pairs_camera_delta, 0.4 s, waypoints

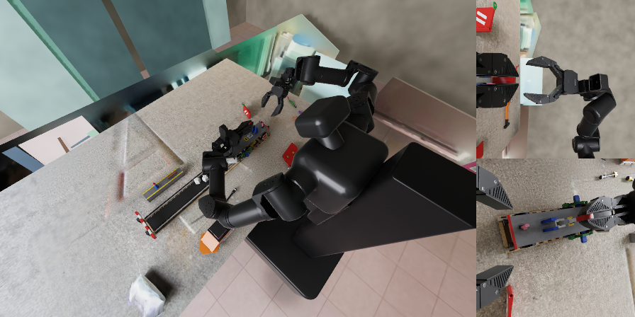R 176 -282 1131, -41 68 61, -54 -72 44, 89. L 71 -197 1052, 71 -61 36, 71 60 -38, 10. Camera 996, -1 -52 -85

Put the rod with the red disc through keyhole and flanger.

R: position x=+0 y=+0 z=+0 rotation rx=+0.0 ry=+0.1 rz=+0.0 grip=+1 | L: position x=+0 y=+8 z=+16 rotation rx=-0.6 ry=+0.6 rz=-0.4 grip=-10
